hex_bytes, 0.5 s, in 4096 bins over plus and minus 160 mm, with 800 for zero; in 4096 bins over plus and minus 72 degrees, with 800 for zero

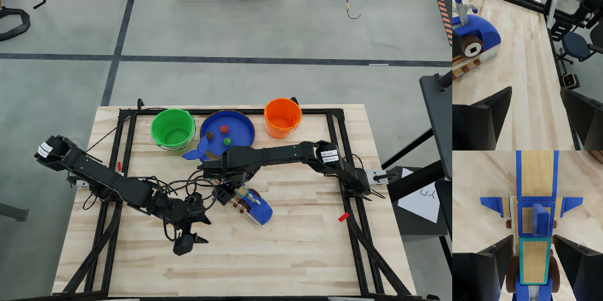R 23 924 293, 0 100 0, 69 0 73, 49. L -75 851 127, 70 66 -29, -8 -33 -94, 59. Camera 1021, -1 90 43, 100 2 0

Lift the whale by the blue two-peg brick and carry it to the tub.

8017FE85380581C806CD0800800800800800800460
